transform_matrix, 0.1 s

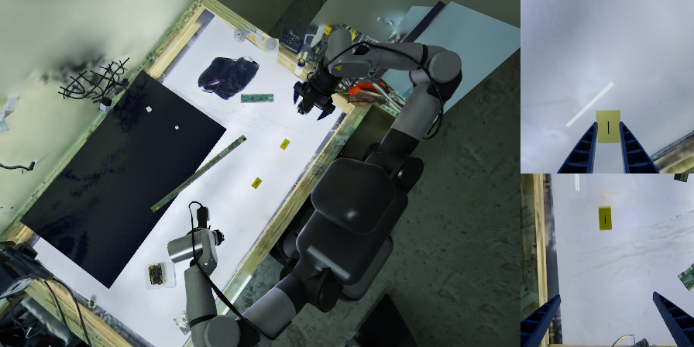R 301 -278 130, 0 30 -95, 100 0 0, 101. L 312 325 28, 0 0 -100, -70 -72 0, 24. Camera 225 126 1114, 8 -11 -99, -81 -59 0
right matrix: 0.002 1.000 -0.002 0.301 0.955 -0.001 0.298 -0.278 0.298 -0.002 -0.955 0.130; gripper: 0.101
left matrix: 0.719 -0.696 -0.004 0.312 -0.696 -0.719 0.002 0.325 -0.005 0.001 -1.000 0.028; gripper: 0.024

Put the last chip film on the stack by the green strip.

left matrix: 0.716 -0.698 0.004 0.314 -0.698 -0.716 -0.003 0.323 0.005 -0.001 -1.000 0.033; gripper: 0.017
